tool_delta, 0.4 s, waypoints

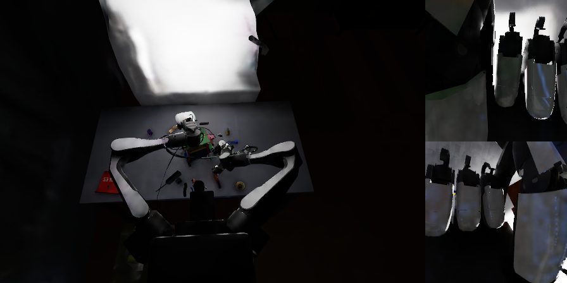R -5 1166 554, -86 45 25, -46 -45 -77, 0, tips 40 85 66, 40 60 72, 24 76 9, 40 74 -4, 55 73 -17. L -97 1055 643, 48 85 20, -39 0 92, 1, tips 34 -84 68, 32 -55 70, 19 -71 12, 33 -72 -1, 47 -71 -13. Camera 1194, 1 88 48, 100 -1 0

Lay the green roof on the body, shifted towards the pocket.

R522496493502506502500t500500500m500500500l500500500 L499499495499501500520t500495502i500504502
